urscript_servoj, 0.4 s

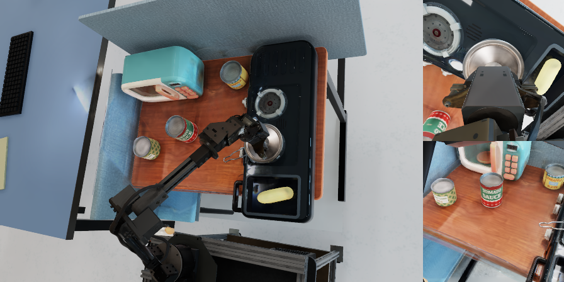R joints -34 29 -5 3 67 23, 317 -212 96, 1 1 -100, -86 -52 -1, 25. Camera 160 -499 892, 17 46 -87, 11 -89 -45
servoj([-0.5998, 0.5048, -0.0949, 0.0507, 1.1662, 0.4019])
rq_move(133)

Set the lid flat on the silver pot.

servoj([-0.5633, 0.4345, -0.0950, 0.0447, 1.2276, 0.4457])
rq_move(127)
